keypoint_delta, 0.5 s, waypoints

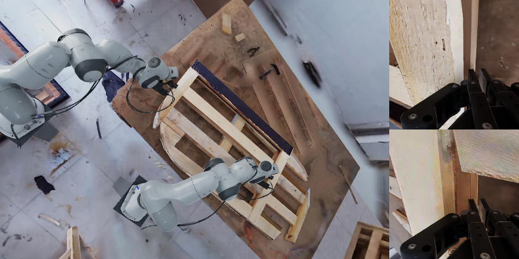R 1194 1312 -135, 63 74 -24, -58 65 50, 9. L 479 1357 465, 58 81 -5, -65 51 56, 9. Camera 1405, 42 90 12, 90 -43 0

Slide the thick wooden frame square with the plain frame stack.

R499500501497502502503496498 L498501502505497496499501501
